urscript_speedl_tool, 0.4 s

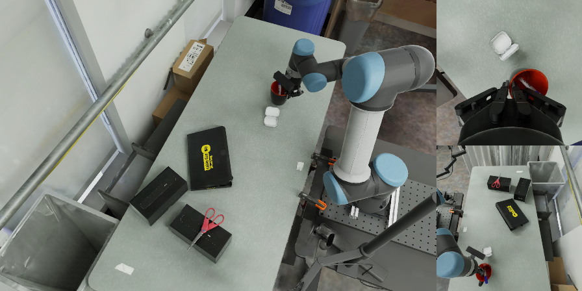R 307 1205 988, -4 100 4, -64 -6 76, 6. Camera 1291, 0 86 52, 100 0 0

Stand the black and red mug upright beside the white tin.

speedl(in_tool([0.001, 0.000, 0.003, 0.00, -0.02, -0.01]), a=5)
rq_move(176)
